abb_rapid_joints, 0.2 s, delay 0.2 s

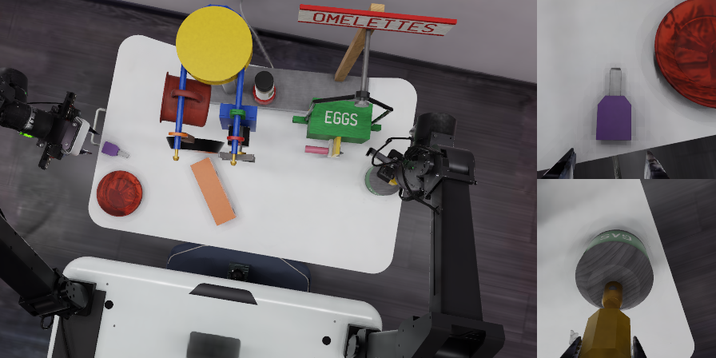R joints -1 108 82 -64 0 22, 348 -312 134, -1 0 -100, -39 -92 0, 27. L joints 25 131 87 -70 32 134, 328 355 48, -13 -62 -77, -98 20 1, 43. Camera 262 -67 999, 5 1 -100, 16 -99 0
T_ROB_R: MoveAbsJ [-0.6,107.7,81.9,-63.7,0.0,21.7], vmax, fine, tool0;
T_ROB_R: g_MoveTo 26.8;
T_ROB_L: MoveAbsJ [24.8,131.2,87.2,-70.4,31.7,133.8], vmax, fine, tool0;
T_ROB_L: g_MoveTo 42.9;

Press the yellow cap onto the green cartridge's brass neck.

T_ROB_R: MoveAbsJ [-0.8,109.4,81.8,-62.5,-0.4,21.5], vmax, fine, tool0;
T_ROB_R: g_MoveTo 0.0;
T_ROB_L: g_MoveTo 41.8;
